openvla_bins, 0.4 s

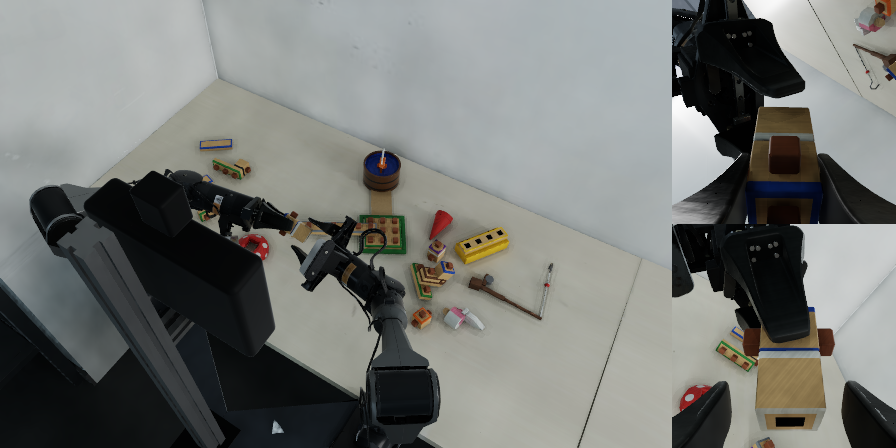R -60 25 1115, -67 -49 56, 55 -83 -6, 58. L -99 1 1121, 94 33 -6, 9 -6 99, 31. Camera 1176, -1 -61 -79

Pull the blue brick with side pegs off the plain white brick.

127 127 129 126 127 128 0 128 128 128 128 128 128 0
